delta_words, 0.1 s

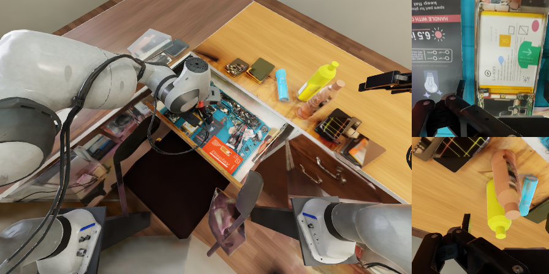R 479 369 286, 2 90 43, -100 -1 7, 88. L -13 726 372, 0 100 0, -77 0 64, 88. Camera 734, 3 93 35, 100 -3 0

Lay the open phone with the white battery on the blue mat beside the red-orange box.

R left 24 down 17 away 1 tipnear 2 cw 3 L right 1 down 6 away 1 tipaway 0
